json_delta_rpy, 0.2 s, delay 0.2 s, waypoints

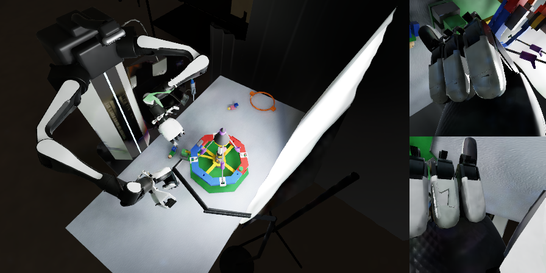R 484 -165 82, 23 -20 -95, 43 -86 28, 90, tips 35 125 70, 36 9 77, 23 74 8, 39 72 -5, 53 72 -17. L 264 42 67, -11 -33 -94, 99 -2 -10, 56, tips 28 -113 74, 30 -32 77, 20 -74 9, 32 -73 -5, 47 -73 -20. Camera 792 -290 1024, -36 40 -84, 74 67 0

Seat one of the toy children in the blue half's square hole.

{"right": {"position": {"x": -0.2, "y": 0.0, "z": -0.1}, "rotation": {"roll": 0.1, "pitch": 0.0, "yaw": -0.1}, "grip": 1.00, "thumb": {"thumb_x": 0.1, "thumb_y": -0.7, "thumb_z": 0.1}, "index": {"index_x": 0.2, "index_y": 0.8, "index_z": 0.0}}, "left": {"position": {"x": 21.2, "y": -28.4, "z": -13.4}, "rotation": {"roll": 0.1, "pitch": -0.2, "yaw": 0.2}, "grip": 0.49, "thumb": {"thumb_x": 0.3, "thumb_y": 1.2, "thumb_z": -0.1}, "index": {"index_x": 0.0, "index_y": -0.1, "index_z": 0.0}, "ring": {"ring_x": -0.1, "ring_y": 0.0, "ring_z": -0.1}}}
